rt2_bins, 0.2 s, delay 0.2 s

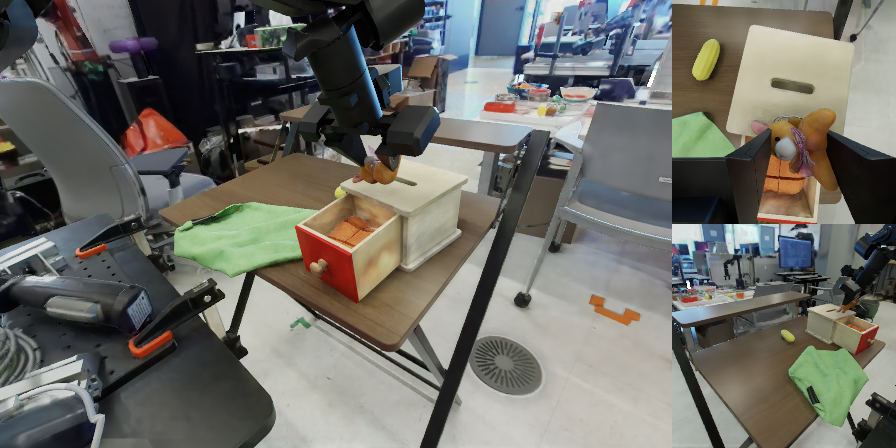R 554 -160 160, 44 3 -90, 13 -99 3, 41. Camera 211 -459 341, 55 65 -52, 73 -68 -8

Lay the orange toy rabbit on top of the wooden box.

0 145 128 127 133 109 126 150
